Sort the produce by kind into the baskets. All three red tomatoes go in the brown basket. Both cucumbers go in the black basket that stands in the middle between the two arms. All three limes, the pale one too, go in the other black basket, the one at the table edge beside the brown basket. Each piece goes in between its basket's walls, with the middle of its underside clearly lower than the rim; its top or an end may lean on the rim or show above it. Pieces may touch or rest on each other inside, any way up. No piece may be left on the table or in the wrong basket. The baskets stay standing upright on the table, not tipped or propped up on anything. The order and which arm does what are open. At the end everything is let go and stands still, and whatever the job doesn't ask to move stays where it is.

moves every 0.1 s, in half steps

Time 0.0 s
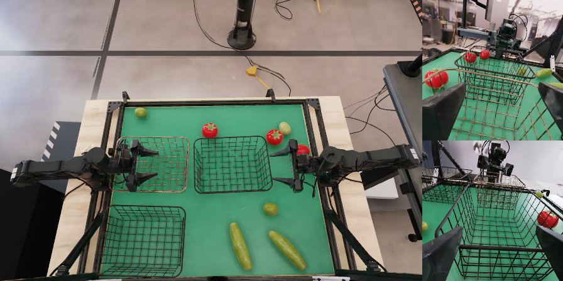C565 R553716328401515500498488599080 L452712329599507507508485402080

R509500511494506490500
R517498525487510479500
R524496538487508469500
R528494541488500466500
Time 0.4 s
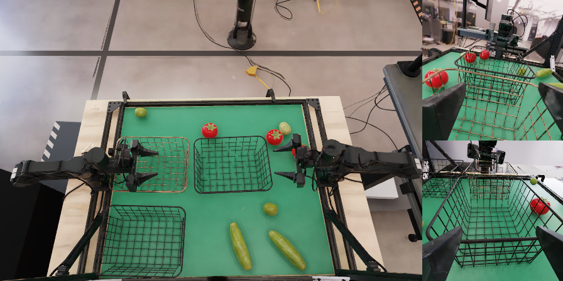C565 R556714334404529504503495600080 L452712329599507507508485402080

R534486540488498466500
R536488539487500464500
R538486540489502463500
R541488541488502462500
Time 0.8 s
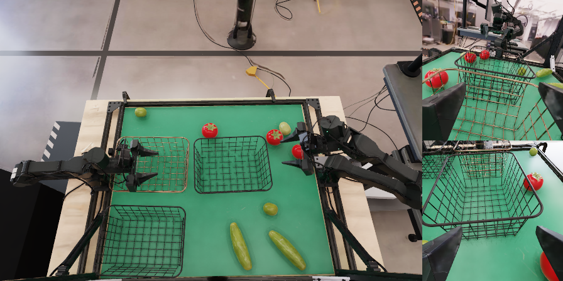C565 R564712342415553501503502600080 L452712329599507507508485402080

R543486541487502464500
R543486541487502464500
R548492537487502464500
R551494533487502464500
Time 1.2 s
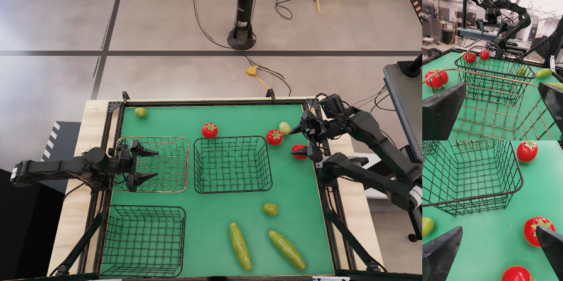C565 R573710350432573497506510599080 L452712329599507507508485402080

R550506522489504463500
R549516514494508464500
R550524510498516464500
R547526509503520466500
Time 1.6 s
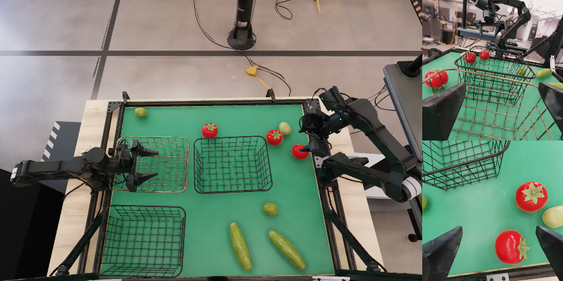C565 R583714353453588497516512598080 L452712329599507507508485402080

R542522508505520470500
R538518508503516475500
R532512509502512478500
R517506504502506488500
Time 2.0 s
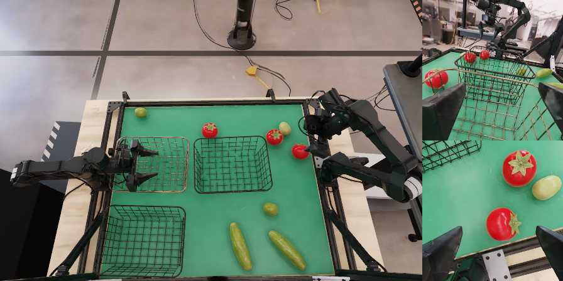C565 R589717354468595503527506596080 L452712329599507507508485402080

R512504504501506491500
R514506503501508491500
R517504504500508489500
R514504503501506491500
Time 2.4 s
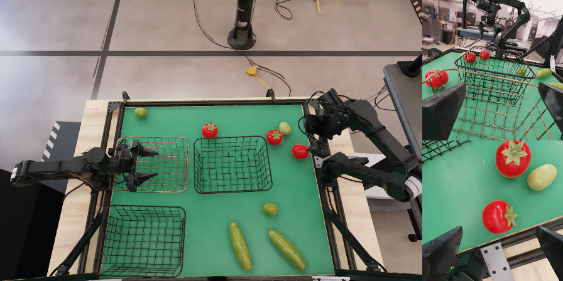C565 R592718355474597505532504595080 L452712329599507507508485402080

R512502502501504493500
R510502502500504494500
R510502502500504494500
R510504502500504494500
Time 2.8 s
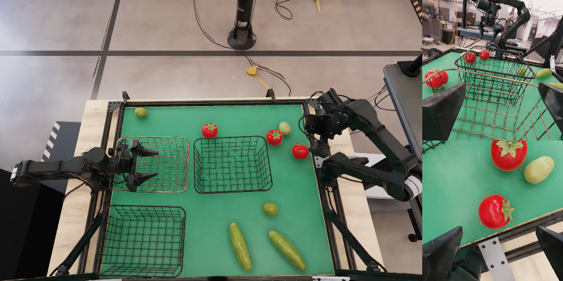C565 R594718356479598506534502594080 L452712329599507507508485402080

R507502501
R504502498
hold
hold
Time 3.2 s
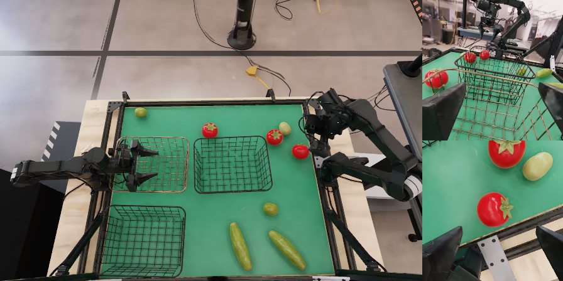C565 R595718356480598506535502594080 L452712329599507507508485402080

hold
R499528498
R498554496500502500500
R494570496
R493570499
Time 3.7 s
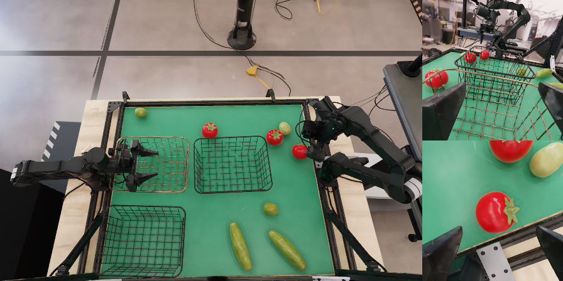C565 R594729355480598506536502593080 L452712329599507507508485402080

R493566499
R492560501
R492548501
R493540503
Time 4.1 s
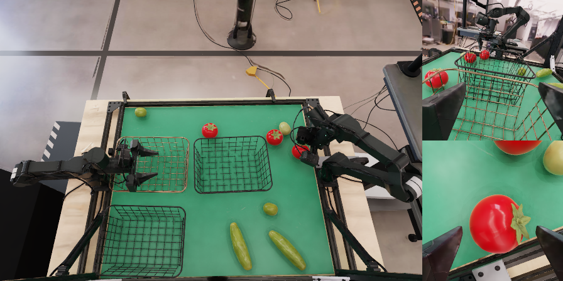C565 R592740355480598506536502593080 L452712329599507507508485402080

R494530502
R494524502
R496518500
R496514502
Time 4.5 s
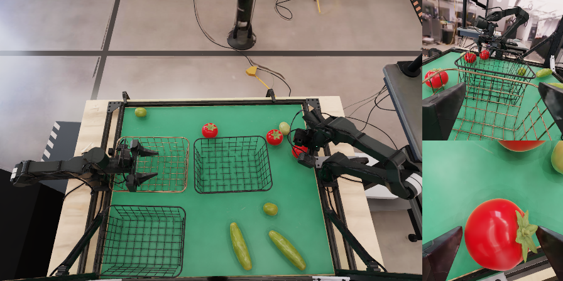C565 R591744355480598506536502593080 L452712329599507507508485402080

R498508501500502500468
R500502500500502500468
R500500500500502500476
R500500500500500500477
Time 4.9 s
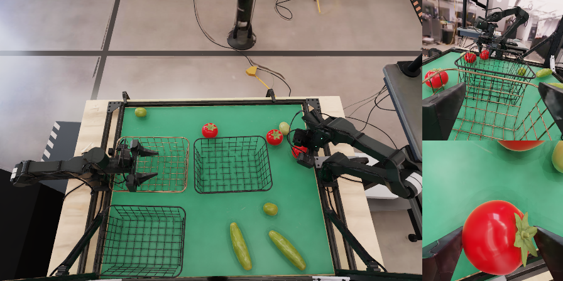C565 R591745355480598506537501593072 L452712329599507507508485402080

R500500500500500500477
R500500500500500500477
R506478498
R509456496
R502436504500504500490
R492430512500506500490
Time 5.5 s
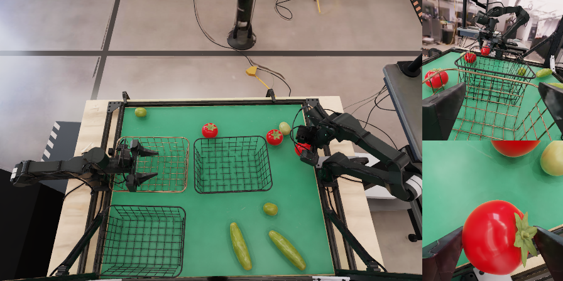C565 R592736356480598506538501593072 L452712329599507507508485402080

R492454512
R497486503
hold
hold
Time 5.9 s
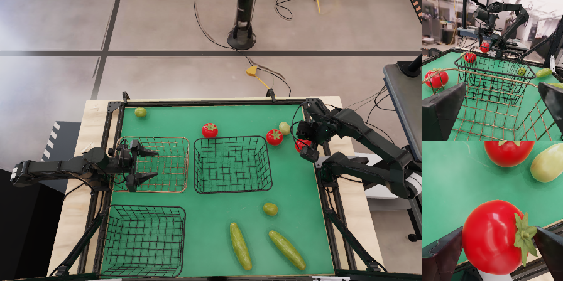C565 R591732356480598507539501592072 L452712329599507507508485402080

hold
hold
R478488515498508501490
R457476531498514501490
R445470540501518502490
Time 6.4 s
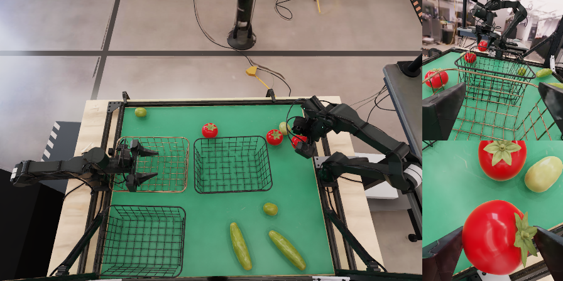C565 R586729360481598507545502589072 L452712329599507507508485402080

R445472540503518501490
R444472538502518499490
R443474539500518500490
R443478541501516502490
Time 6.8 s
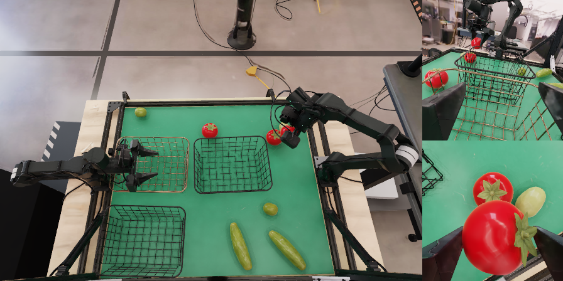C565 R575725368482598510555502583072 L452712329599507507508484402080

R443480541501518502490
R441486540498518501490
R439490540498518501490
R439494540499516498490
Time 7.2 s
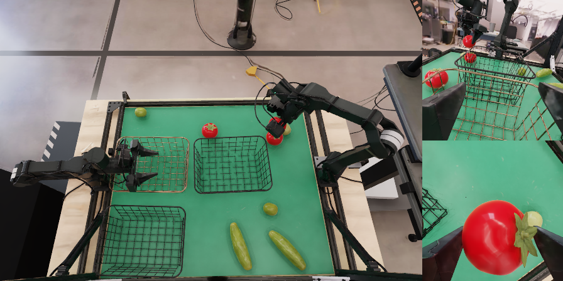C565 R563722376483598512565502576072 L452712329599507507508485402080

R437496537500516500490
R436502533498516501490
R434506529497518499490
R433508526499516498490
